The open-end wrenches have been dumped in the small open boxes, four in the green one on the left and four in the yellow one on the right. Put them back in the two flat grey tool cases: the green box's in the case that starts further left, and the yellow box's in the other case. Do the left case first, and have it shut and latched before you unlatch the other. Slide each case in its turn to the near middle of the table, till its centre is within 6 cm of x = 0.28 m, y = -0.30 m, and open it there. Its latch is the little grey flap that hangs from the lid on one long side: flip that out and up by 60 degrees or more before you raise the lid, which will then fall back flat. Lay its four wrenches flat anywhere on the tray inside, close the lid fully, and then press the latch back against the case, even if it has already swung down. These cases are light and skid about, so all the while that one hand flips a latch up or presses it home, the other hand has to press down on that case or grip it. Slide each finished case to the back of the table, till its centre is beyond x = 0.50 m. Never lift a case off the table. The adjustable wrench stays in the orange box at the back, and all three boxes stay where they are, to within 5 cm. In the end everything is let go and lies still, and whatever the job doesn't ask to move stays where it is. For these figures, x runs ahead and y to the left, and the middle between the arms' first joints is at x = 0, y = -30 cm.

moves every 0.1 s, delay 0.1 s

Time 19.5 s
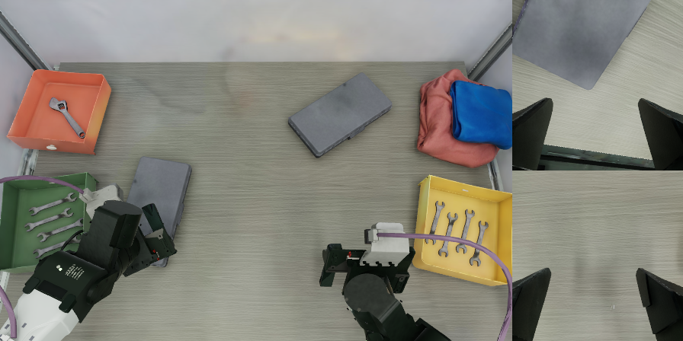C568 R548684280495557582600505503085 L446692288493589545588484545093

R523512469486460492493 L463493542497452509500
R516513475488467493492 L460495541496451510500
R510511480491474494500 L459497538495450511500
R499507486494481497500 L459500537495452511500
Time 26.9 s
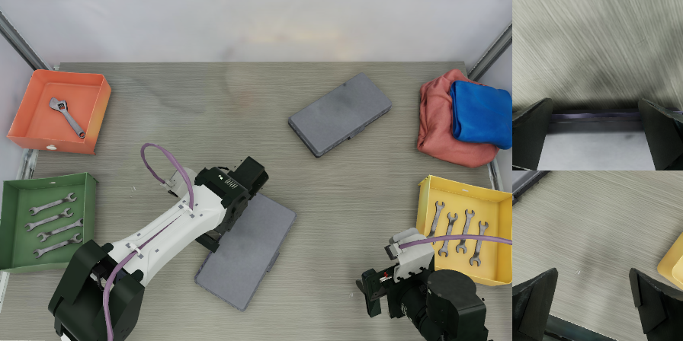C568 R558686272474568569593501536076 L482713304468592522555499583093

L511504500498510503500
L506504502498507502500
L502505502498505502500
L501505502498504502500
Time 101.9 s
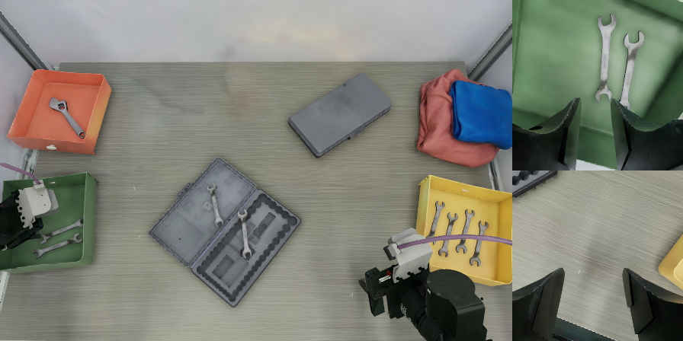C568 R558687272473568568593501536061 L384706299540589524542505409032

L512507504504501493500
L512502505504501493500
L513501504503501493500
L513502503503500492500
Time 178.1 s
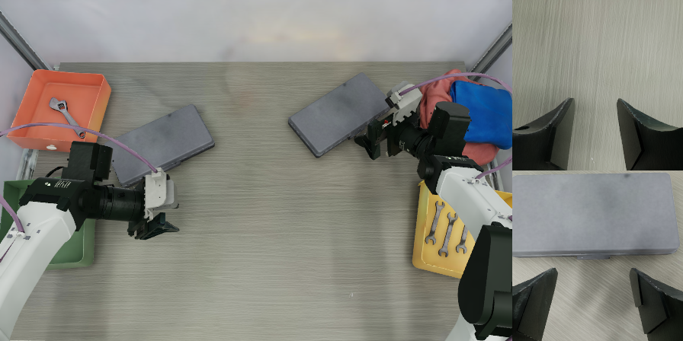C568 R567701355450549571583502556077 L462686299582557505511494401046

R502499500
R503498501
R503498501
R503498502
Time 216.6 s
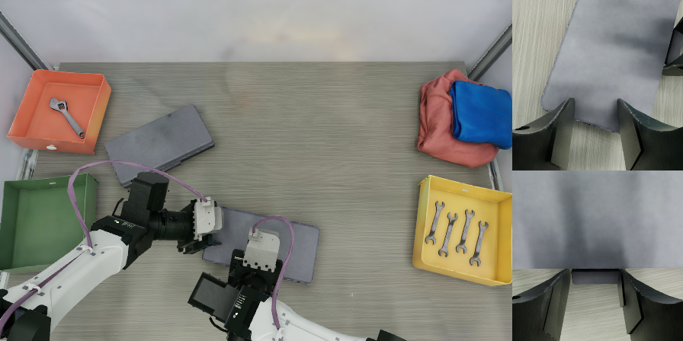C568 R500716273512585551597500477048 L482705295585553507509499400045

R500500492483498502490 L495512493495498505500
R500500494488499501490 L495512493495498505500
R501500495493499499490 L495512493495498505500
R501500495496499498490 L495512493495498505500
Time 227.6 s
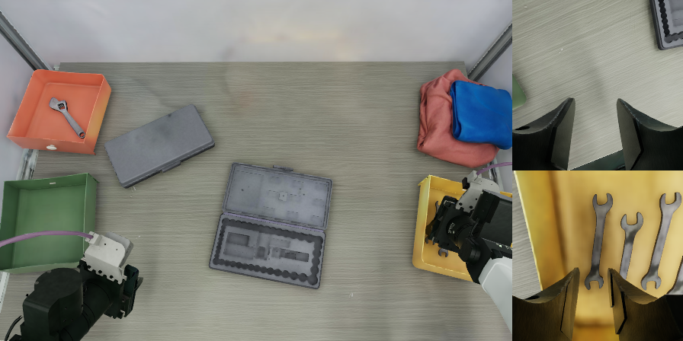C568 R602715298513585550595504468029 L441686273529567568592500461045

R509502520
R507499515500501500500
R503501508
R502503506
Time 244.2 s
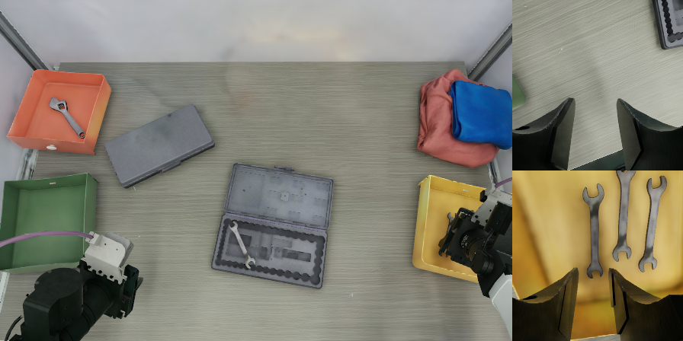C568 R607710289523585547591498459031 L441686273529567568592500461045

R505492516509499499500
R504493514508499499500
R503494511506499499500
R503495510506499499500
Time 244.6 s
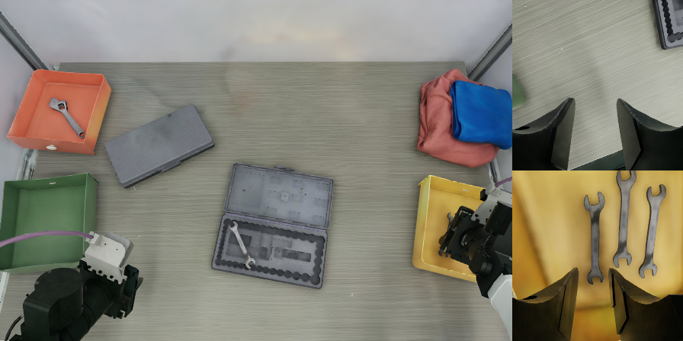C568 R608710291524584550591499459031 L441686273529567568592500461045

R502495509505500499500
R502496507504500500500
R501497504
R500498502
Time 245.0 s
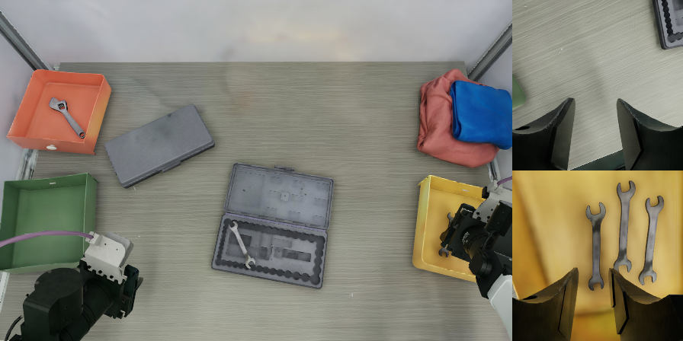C568 R608709293524581553591500459031 L441686273529567568592500461045

hold
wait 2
R500502501499500500500
R501504503498500501500
R502511508496500501500
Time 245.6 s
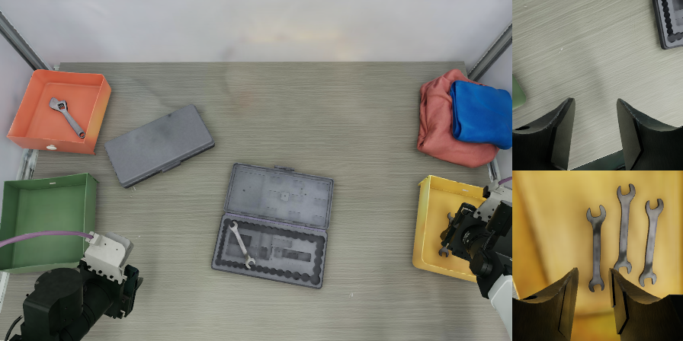C568 R608709293524581553591500459031 L441686273529567568592500461045

R503516513494499502500
R505515516495499502500
R506510517496500501500
R504504514
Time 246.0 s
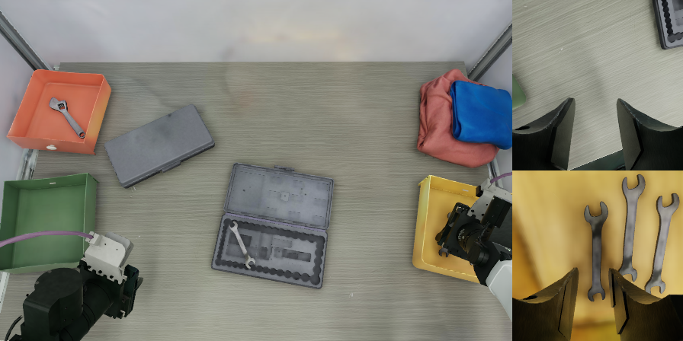C568 R609716294520586546591500459031 L441686273529567568592500461045

R503501512500499500500
R502501507
R501502505
R500502505
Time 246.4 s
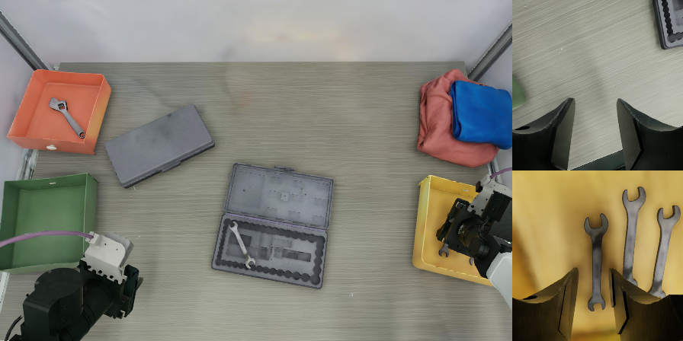C568 R610716296521586547591500459031 L441686273529567568592500461045

R500502504
R500502504
R499502503
R499502503
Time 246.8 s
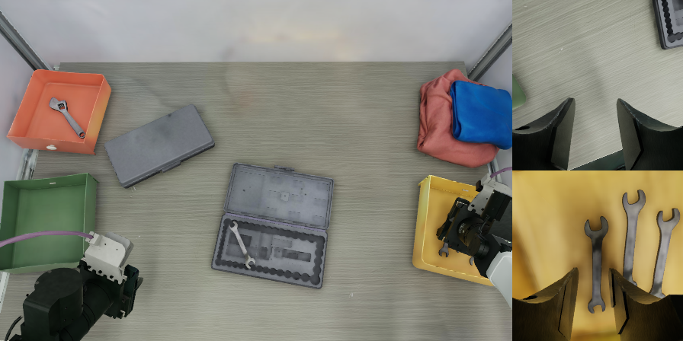C568 R610716297521586547591500459031 L441686273529567568592500461045

R499502500
R499502499
R499502499
R498502498
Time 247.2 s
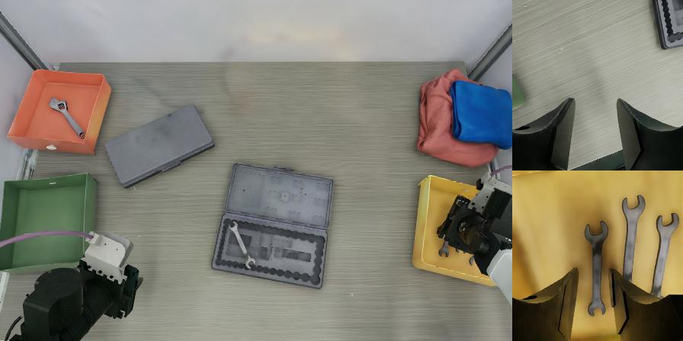C568 R610716298521586547591500459031 L441686273529567568592500461045

R498502498
R499502497
R499502497
R499502497
R499502498498500501476
R499502497498500501476
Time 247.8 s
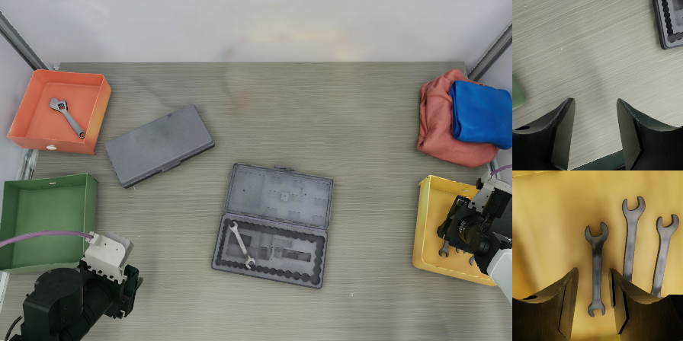C568 R611716298521586547592500460024 L441686273529567568592500461045

R498502497498501501483
R498502497499501501487
R498502497499501501487
R498502497499501501487
R498497496
R497493494500501500490
R496475491501501500490
R496457488502501500490
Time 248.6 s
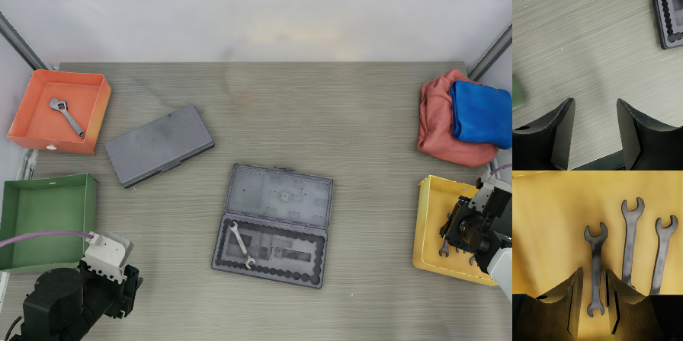C568 R610716297521586546592500460021 L441686273529567568592500461045

R493433492503500499490
R494412503507499497490
R471421512510490496490
R446443510511481497490
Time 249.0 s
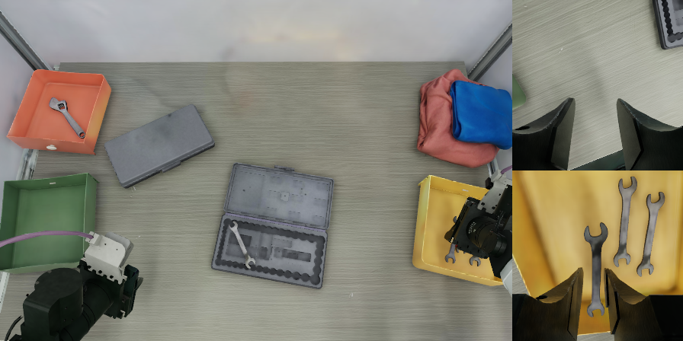C568 R608698295520586547592500461021 L441686273529567568592500461045

R420473499507475499490
R411488494504473500490
R411494491504474500490
R411493493505474501490
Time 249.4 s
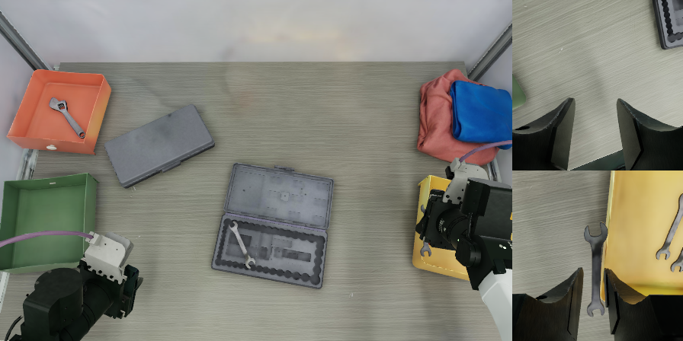C568 R580694295503586551600502491021 L441686273529567568592500461045

R412491496507475501490
R413490498508475501490
R416492500509476502490
R417494504509477502490
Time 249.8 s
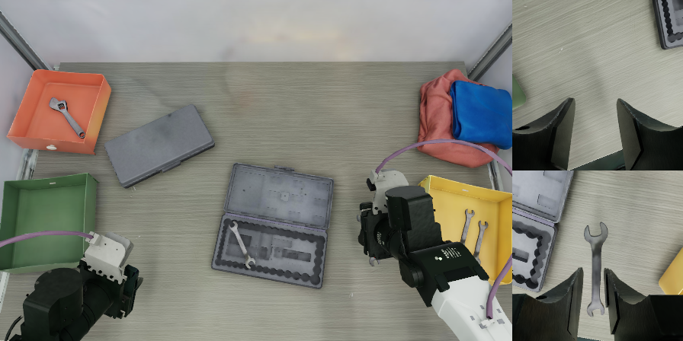C568 R550695289485587547597504524021 L441686273529567568592500461045

R420496510510482503490
R420493515512487504490
R421491519514495505490
R422492520514501506490
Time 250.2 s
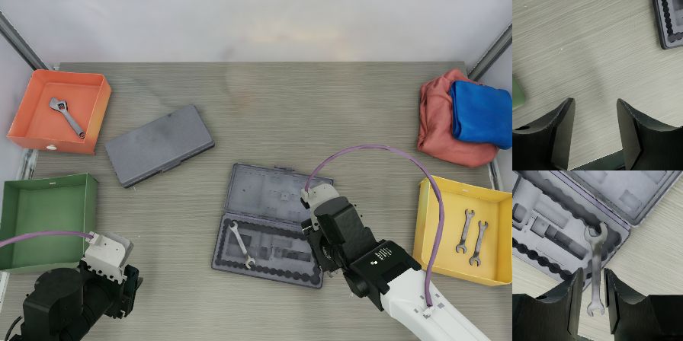C568 R528702285477589540589504545021 L441686273529567568592500461045

R426495519514504507490
R430497518513505507490
R444494518512504507490
R455489519512504507490
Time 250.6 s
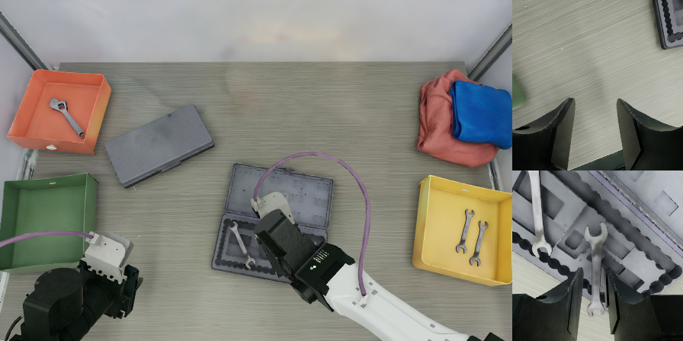C568 R509709284477589540588502547021 L441686273529567568592500461045

R470482521512504508490
R479477522512504508490
R483476521511504507490
R484476520511503507490
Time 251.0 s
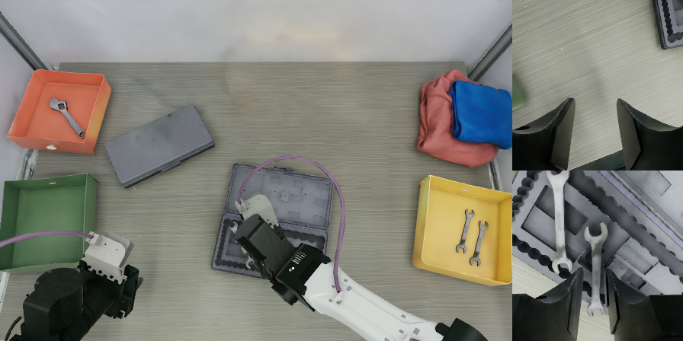C568 R505710285477588541589502546021 L441686273529567568592500461045

R485477519510503507490
R486479517510502506490
R487480516509502506490
R489483512507501505490
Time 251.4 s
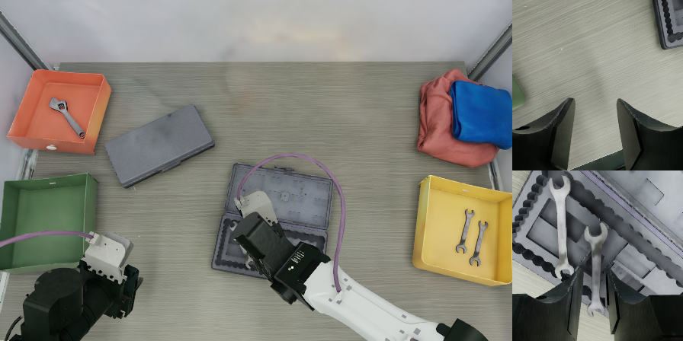C568 R503708288476586546590501544021 L441686273529567568592500461045

R493488507505500504490
R497492503503500502490
R499495500
R501496499
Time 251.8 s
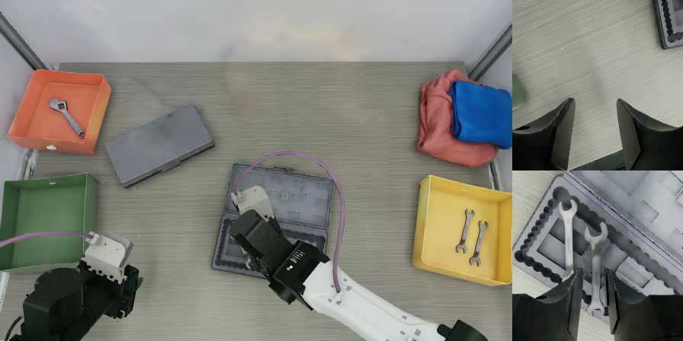C568 R501706290474583550590502544021 L441686273529567568592500461045

R501497499
R502498499
R502501498
R502503498
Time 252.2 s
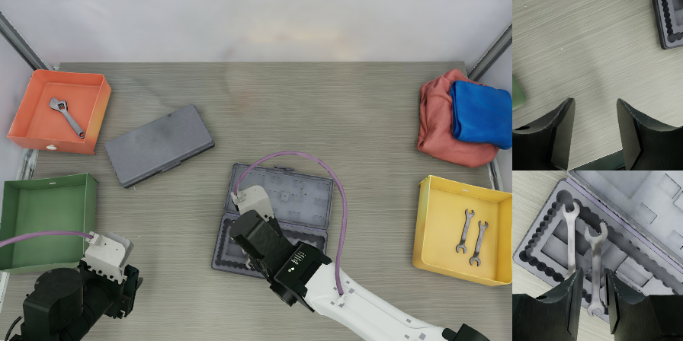C568 R501704290473582551590502544021 L441686273529567568592500461045

R502503498
R502503498
R502503498
R502503498
R502503498
R503507497497500498490
R505510497496500496490
R505517497494500494490
R505523497493500493490
R503526499494500494490
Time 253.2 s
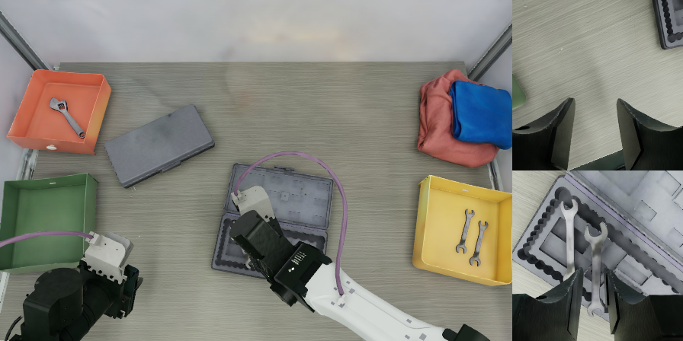C568 R502705289475583549590501544021 L441686273529567568592500461045

R502526500495500495490
R501521500496500497490
R501517500497500498490
R501514501
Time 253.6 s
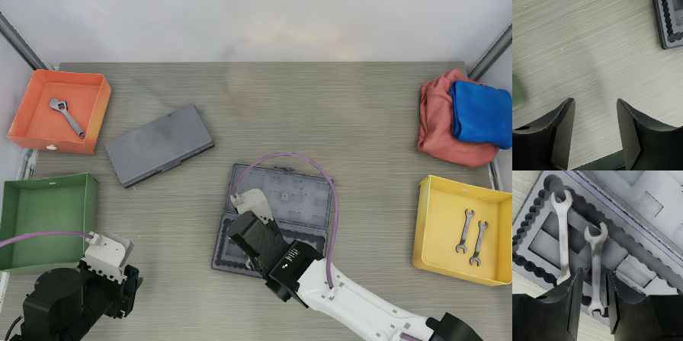C568 R502710289478586547590500544021 L441686273529567568592500461045

R500513501
R500513501
R501513500
R501513500
R501512500
R501511500
R500507499
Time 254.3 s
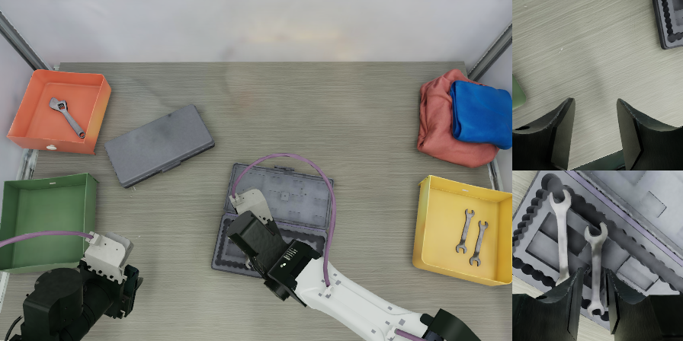C568 R502712289479587545590499544021 L441686273529567568592500461045

R499503499
R500501499
hold
R500501500500500500514
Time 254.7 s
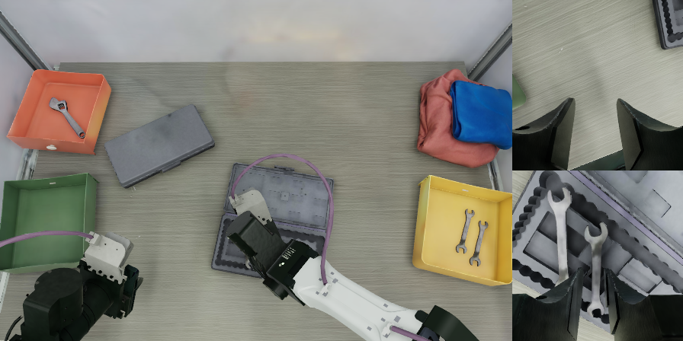C568 R502713289478587545590499544021 L441686273529567568592500461045

R500501500500500500511
R500501500500500500509
hold
hold
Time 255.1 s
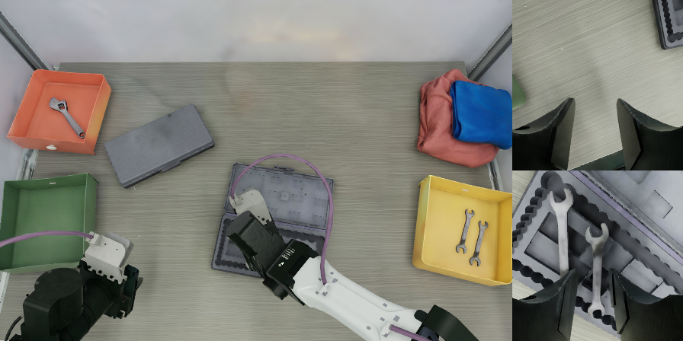C568 R502713289478587545590500544031 L441686273529567568592500461045

hold
R501494499501500501500
R501488499502500502500
R505475499504500504500
R508461498507500507500
R532451500506506504500
R553447504505512501500
R576454509503517497500
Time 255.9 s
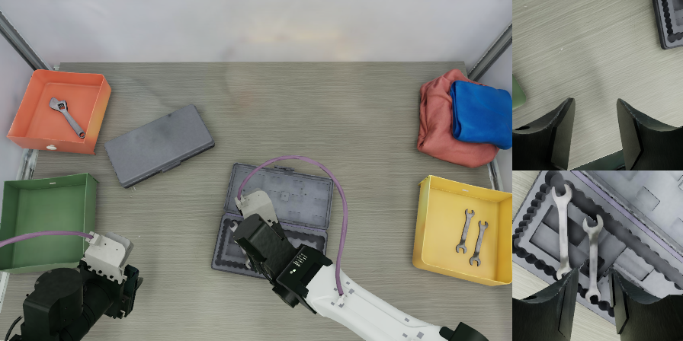C568 R506702289475583550591503542031 L441686273529567568592500461045

R592466508500520493500
R599480505500520492500
R599486503502519493500
R598492502504518495500
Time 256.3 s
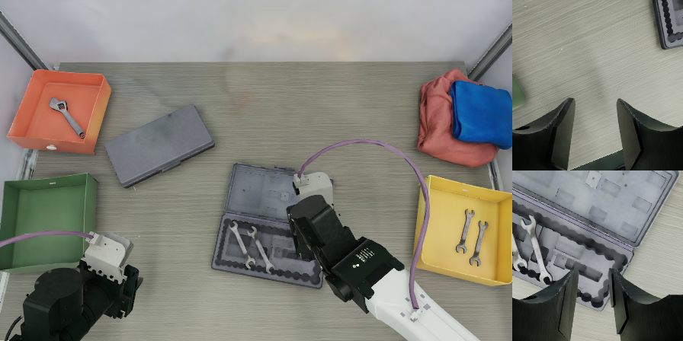C568 R533693293488582556598501520031 L441686273529567568592500461045

R596493502505517496500
R594494504506516497500
R590494506506515498500
R588494509507514499500
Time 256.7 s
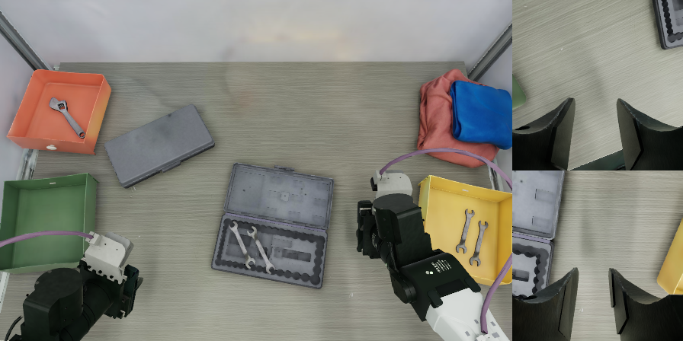C568 R565692293505580560600497496031 L441686273529567568592500461045

R586493511509513500500
R586493512510513499500
R585492513510513499500
R582493515511513498500
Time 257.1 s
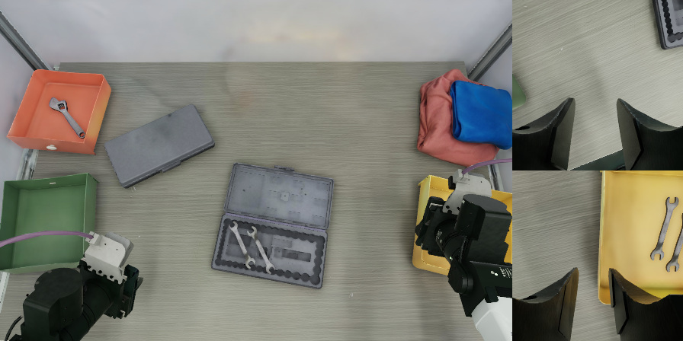C568 R595692294519576562596497473031 L441686273529567568592500461045

R580496516510513498500
R561504516510509498500
R544508517510504497500
R523516515509500496500
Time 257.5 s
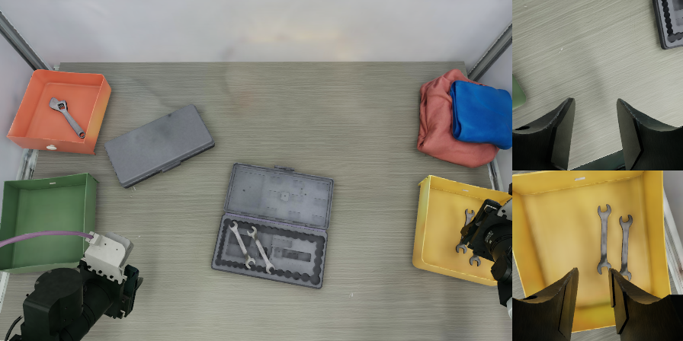C568 R618697294530575560590499457031 L441686273529567568592500461045

R508527509507498497500
R500531501503497499500
R499525499502498500500
R502508504504498499500
